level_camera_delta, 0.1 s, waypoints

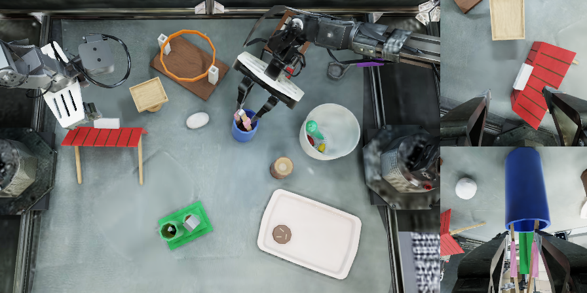R 70 722 227, -39 79 -48, 79 2 -61, 26. L -248 663 238, 24 97 10, 39 0 -92, 64. Camera 845, 2 98 21, 100 -2 0

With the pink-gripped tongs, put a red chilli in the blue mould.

R496458503501501502499 L500500500499500501501
